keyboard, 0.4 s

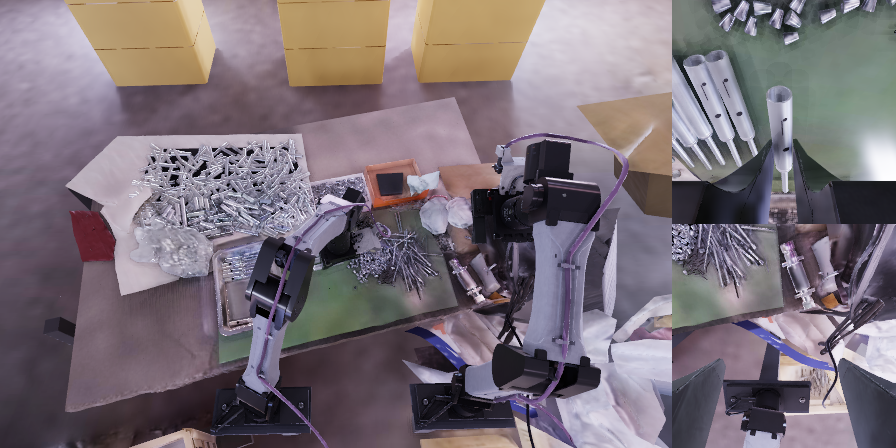R 310 673 382, -2 90 44, 100 1 3, 87. L -45 942 453, -1 100 -1, 27 -1 -96, 14. Camera 986, -2 85 52, 100 2 0

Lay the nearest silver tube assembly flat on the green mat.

L> d11 f1 s24 e1 x14
